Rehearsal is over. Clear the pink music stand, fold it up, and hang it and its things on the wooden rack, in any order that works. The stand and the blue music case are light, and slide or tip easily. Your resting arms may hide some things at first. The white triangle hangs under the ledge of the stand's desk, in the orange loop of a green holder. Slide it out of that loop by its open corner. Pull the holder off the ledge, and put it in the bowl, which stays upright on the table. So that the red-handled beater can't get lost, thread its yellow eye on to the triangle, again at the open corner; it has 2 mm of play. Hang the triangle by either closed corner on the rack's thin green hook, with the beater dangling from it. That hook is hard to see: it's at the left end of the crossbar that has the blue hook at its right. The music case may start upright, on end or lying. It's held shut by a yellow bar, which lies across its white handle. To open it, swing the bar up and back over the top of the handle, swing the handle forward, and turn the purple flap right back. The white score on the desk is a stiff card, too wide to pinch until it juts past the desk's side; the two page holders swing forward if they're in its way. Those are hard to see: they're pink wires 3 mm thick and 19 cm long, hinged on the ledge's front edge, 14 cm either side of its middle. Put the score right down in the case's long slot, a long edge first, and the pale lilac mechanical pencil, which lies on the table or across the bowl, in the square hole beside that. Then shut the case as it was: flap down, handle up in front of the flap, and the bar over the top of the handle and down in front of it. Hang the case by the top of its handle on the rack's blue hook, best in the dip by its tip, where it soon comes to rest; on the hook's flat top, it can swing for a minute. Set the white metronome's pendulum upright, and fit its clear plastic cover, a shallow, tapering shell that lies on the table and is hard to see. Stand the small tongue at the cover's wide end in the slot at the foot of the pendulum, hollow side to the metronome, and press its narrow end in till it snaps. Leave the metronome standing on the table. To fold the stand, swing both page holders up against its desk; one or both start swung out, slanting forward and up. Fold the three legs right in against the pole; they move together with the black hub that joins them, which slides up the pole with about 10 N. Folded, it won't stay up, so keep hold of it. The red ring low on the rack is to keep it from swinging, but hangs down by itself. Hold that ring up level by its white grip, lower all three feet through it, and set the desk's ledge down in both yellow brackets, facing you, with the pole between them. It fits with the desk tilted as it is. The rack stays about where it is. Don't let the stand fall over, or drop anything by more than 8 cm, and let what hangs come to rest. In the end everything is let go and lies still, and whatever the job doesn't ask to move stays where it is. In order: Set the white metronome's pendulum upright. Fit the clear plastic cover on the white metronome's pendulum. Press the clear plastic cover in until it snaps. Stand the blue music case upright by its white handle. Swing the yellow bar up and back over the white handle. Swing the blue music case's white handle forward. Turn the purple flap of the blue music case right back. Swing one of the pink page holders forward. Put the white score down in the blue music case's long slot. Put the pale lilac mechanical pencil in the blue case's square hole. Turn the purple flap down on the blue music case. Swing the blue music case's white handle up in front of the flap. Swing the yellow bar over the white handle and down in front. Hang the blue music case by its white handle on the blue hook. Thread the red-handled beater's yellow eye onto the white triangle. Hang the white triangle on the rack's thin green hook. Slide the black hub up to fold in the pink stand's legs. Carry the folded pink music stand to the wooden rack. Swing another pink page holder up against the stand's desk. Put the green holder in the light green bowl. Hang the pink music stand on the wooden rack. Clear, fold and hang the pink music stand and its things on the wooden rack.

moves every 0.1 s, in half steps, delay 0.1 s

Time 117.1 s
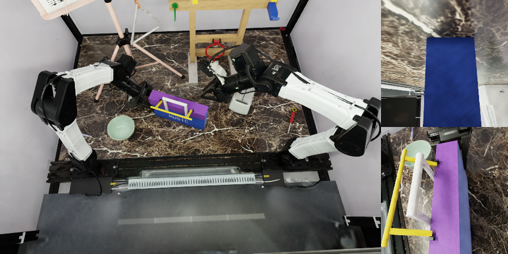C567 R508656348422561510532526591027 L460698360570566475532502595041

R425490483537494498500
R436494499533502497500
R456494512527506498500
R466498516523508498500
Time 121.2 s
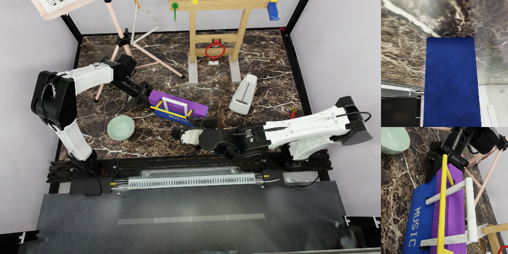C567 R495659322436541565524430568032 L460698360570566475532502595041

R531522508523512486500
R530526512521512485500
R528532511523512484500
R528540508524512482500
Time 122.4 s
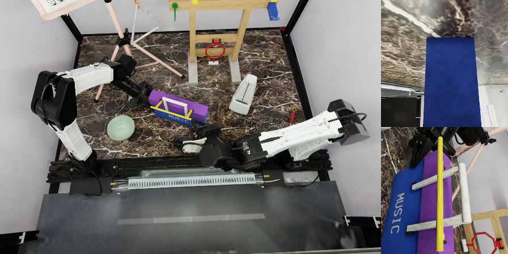C567 R499663322444532577523417551032 L460698360570566475532502595041

R511516505504502491500
R508508503
R504506500
R504504500
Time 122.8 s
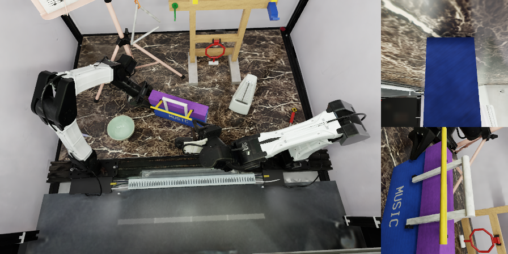C567 R500664322446532578520415549032 L460698360570566475532502595041

hold
hold
hold
hold
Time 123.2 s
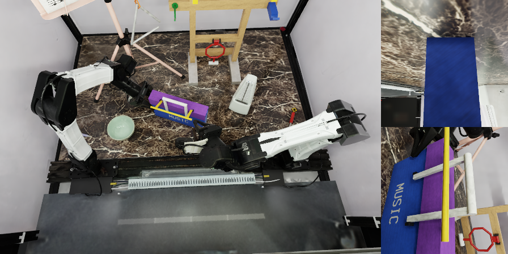C567 R501665322447533578519415549032 L460698360570566475532502595041

hold
R492502512
R486506522501500503500
R479508532502498501500
R472510536
R468510539501496503500
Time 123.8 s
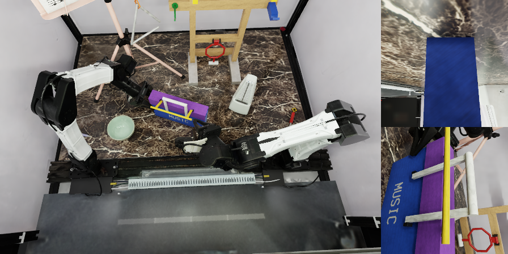C567 R500666324447532579518414547032 L460698360570566475532502595041

R464508537502496504500
R470504524501494506500
R477500514500494504500
R483490508482494512493
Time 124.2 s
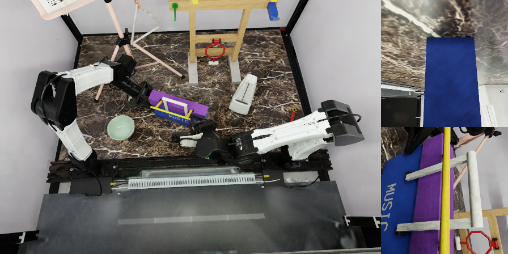C567 R498668329448531579517413546032 L460698360570566475532502595041

R486484510468494517493
R490480515453496522485
R490464515444498528490
R491452513441496533491
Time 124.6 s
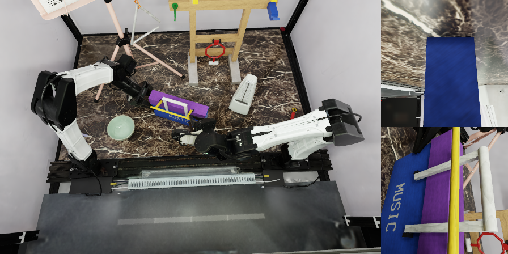C567 R497670331447539575518419555020 L460698360570566475532502595041

R494454513438496534500
R497462515437494531500
R498462518438494529500
R498460518438494529500
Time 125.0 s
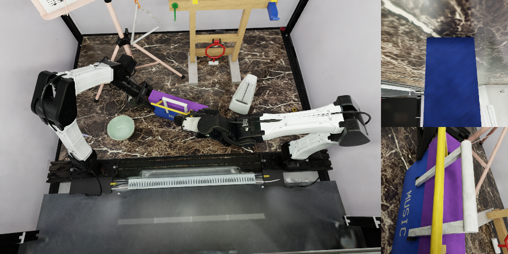C567 R498667335443551564527438574015 L460698360570566475532502595041

R499458516437494531500
R497460515439492532500
R497462515438492534500
R497462515439490532500
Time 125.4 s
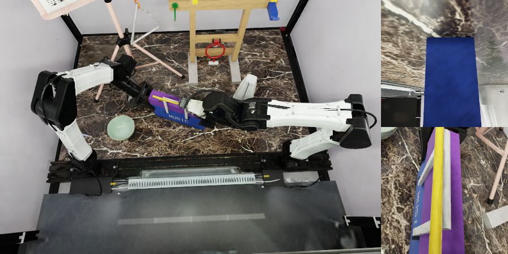C567 R500666340439561550533463587015 L460698360570566475532502595041

R495460516439490535500
R494460513441490536500
R492464512441490536500
R492466512442490534500
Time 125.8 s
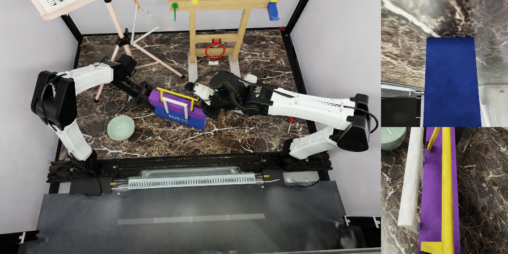C567 R503667345433567533537491592015 L460698360570566475532502595041

R490466515442490534500
R485466505457488529500
R480466494473488523500
R480464487485488519500
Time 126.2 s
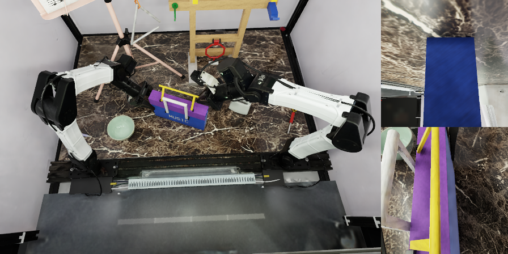C567 R504667349428566519539517591015 L460698360570566475532502595041

R480462490492490516500
R494454494496492514500
R504448493499494513500
R516442494500494512508
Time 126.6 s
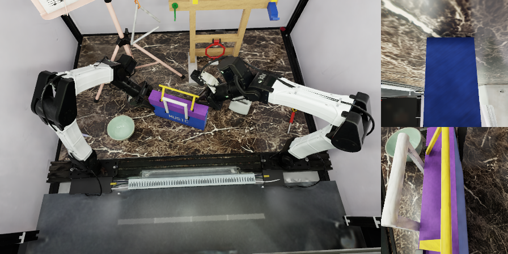C567 R504666348425565514536522591015 L460698360570566475532502595041

R528442494501496510508
R533436493501496510511
R533434493502496511506
R523446494503494509500
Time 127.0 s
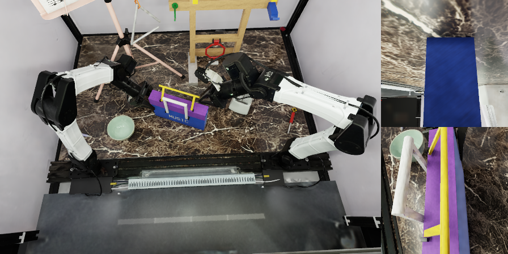C567 R507662347425565513536524590025 L460698360570566475533502595041

R513458494503494509500
R477462488517490506500
R447460482531486503500
R428458479538488503500
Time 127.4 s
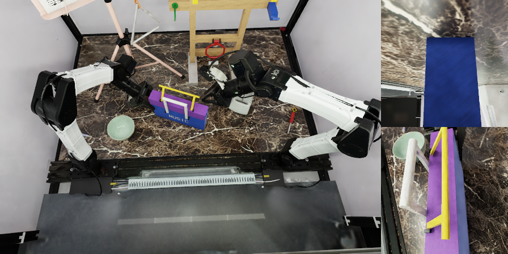C567 R509660346425564514536523591027 L460698360570566475533502595041

R421462482538492503500
R431470496533500505500
R453472510526504505500
R461474513520506506500
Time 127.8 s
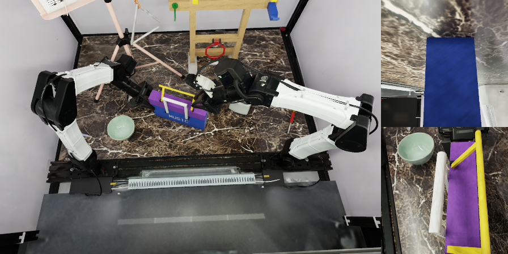C567 R500659341426565518531509595027 L460698360570566475533502595041

R466478512517506506500
R466482509516504505500
R466484504513504506500
R468482505512504508500
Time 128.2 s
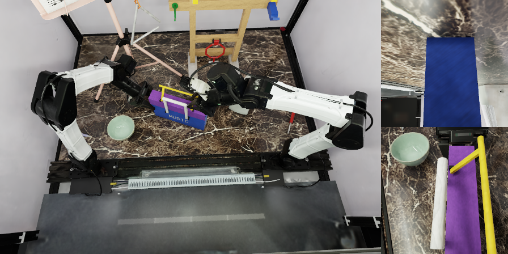C567 R496661341428566522532503595027 L460698360570566475533502595041

R468478505510504507500
R468478505509504508500
R470478507509504508500
R475478505506502509500
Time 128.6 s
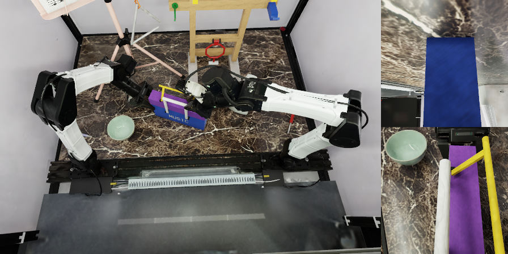C567 R494662341430566525533500594027 L460698360570566475533501595041

R480474506505502510500
R481470507505502510500
R482470505505502510500
R482470505505500510500
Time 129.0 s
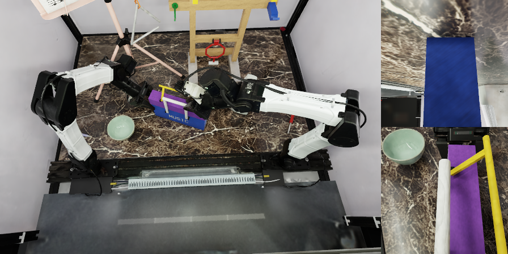C567 R493663341431567527534498594027 L460698360570566475533501595041

R482470505502500511500
R483474504502500511500
R489482502502500508500
R494492501
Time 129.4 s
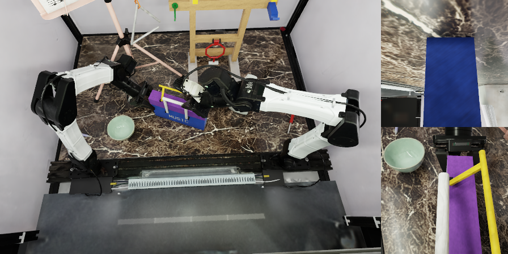C567 R492660341428564528535498594027 L460698360570566475533501595041

hold
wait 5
R493510503
R485518505
R476524508
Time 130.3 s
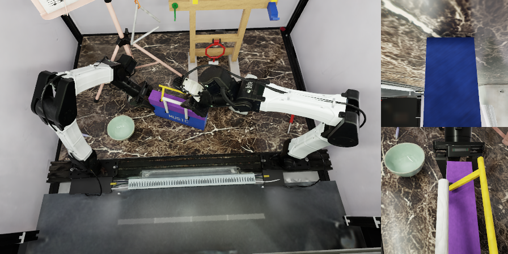C567 R491659342427562528535498594027 L460698360570566475533501595041

R472528510
R472524510
R470518509
R478508508
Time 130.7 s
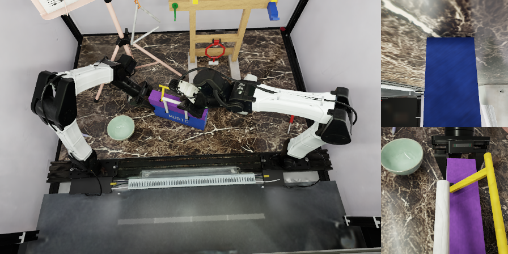C567 R487664343428564528535498594027 L460698360570566475533501595041

R485500505
R488494490506500502495
R486494477510500499495
R482498465514500497489
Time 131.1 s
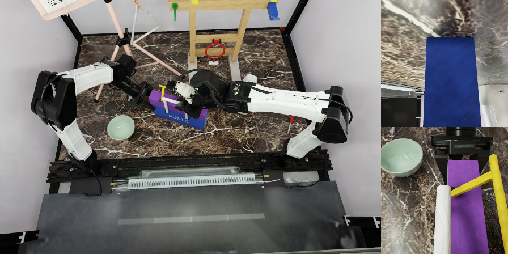C567 R485666343428564528535498594025 L460698360570566475533501595041

R483502463517502496493
R484506466517502496494
R486508467517502496500
R486512470515504495500
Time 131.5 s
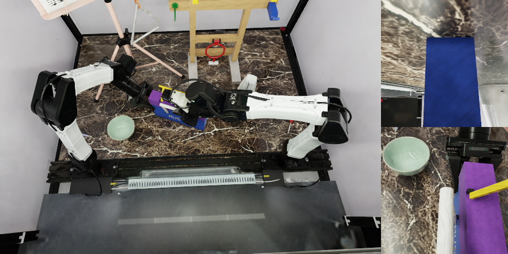C567 R483666337430563532534490594016 L460698360570566475533501594041

R487518468515504495500
R491516477511504498500
R495512490507502500500
R513498494
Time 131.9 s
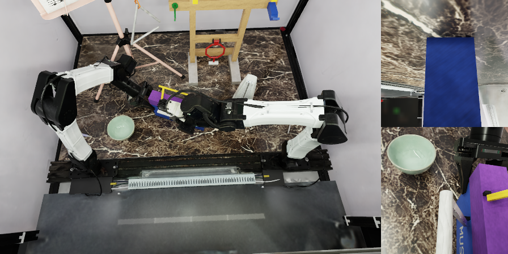C567 R480667331431562536533483593016 L460698360570566475534501594041

R527488491
R541482484502502497508
R555472478502502497508
R556466486509490501500
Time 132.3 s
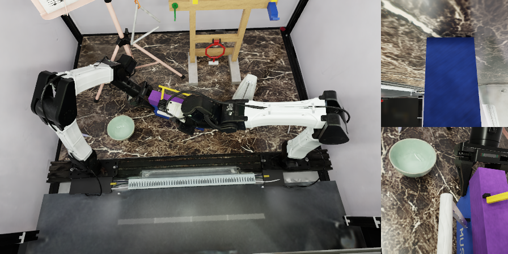C567 R481665330429561536533483593020 L460698360570566475534501594041

R556472503517478506500
R552490515527470506494
R540496519533462507494
R532498521540458509492
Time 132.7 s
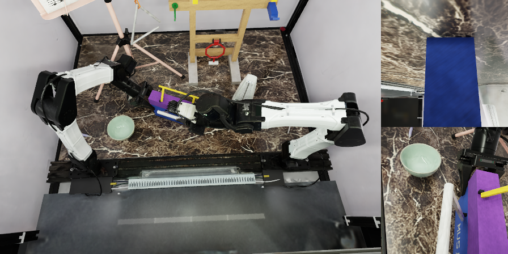C567 R488661329424556533526478594020 L460698360570566475534501594041

R528496516543456511500
R528498508547456512494
R529498507551456514500
R529498507552458515495
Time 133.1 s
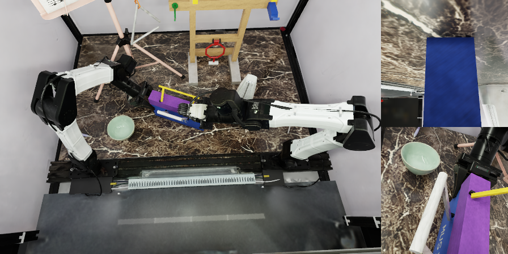C567 R493662332417548528510463592012 L460698360570566475534501594041

R531500508552460515500
R532500506555462514500
R534500503557464515500
R535502501558466516492
